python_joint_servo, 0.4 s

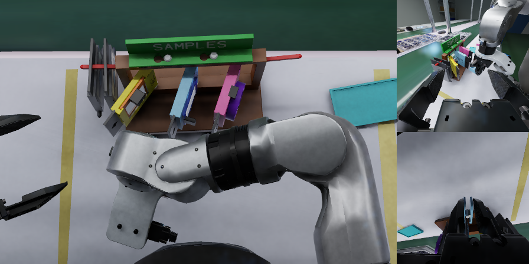R joints -105 -12 89 -4 10 28 71, 193 68 64, 0 -1 -100, 30 95 -1, 15. L joints -20 117 -64 -12 -95 -49 -63, 211 188 182, 41 -88 -26, -91 -42 1, 82. Camera 87 5 847, 22 1 -98, 0 -100 -1
right.servo_j([-1.828, -0.217, 1.551, -0.073, 0.179, 0.489, 1.244])
right.gripper.move(0.015)
left.servo_j([-0.342, 2.049, -1.126, -0.202, -1.664, -0.852, -1.097])
left.gripper.move(0.082)

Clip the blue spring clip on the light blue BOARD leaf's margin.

right.servo_j([-1.817, -0.236, 1.563, -0.010, 0.170, 0.395, 1.252])
right.gripper.move(0.000)
left.servo_j([-0.342, 2.048, -1.126, -0.201, -1.664, -0.852, -1.097])
